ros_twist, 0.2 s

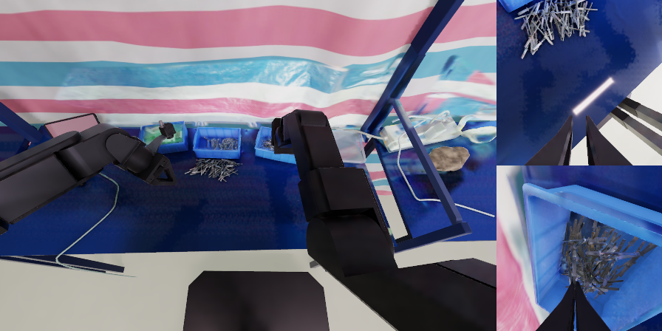R 640 -61 46, 43 14 -89, -90 -1 -44, 0. L 460 226 127, -5 -42 -91, -52 -77 38, 14. Base. Camera 216 24 623, 50 1 -87, 1 -100 -1

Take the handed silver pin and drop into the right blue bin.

right_twist: {linear: {x: -0.002, y: -0.003, z: -0.005}, angular: {x: -0.01, y: 0.01, z: 0.00}}
right_gripper: {position: 0.014}
left_twist: {linear: {x: 0.000, y: 0.000, z: 0.000}, angular: {x: 0.00, y: 0.00, z: 0.00}}
left_gripper: {position: 0.014}
cmd_vel: {linear: {x: 0.000, y: 0.000}, angular: {z: 0.00}}
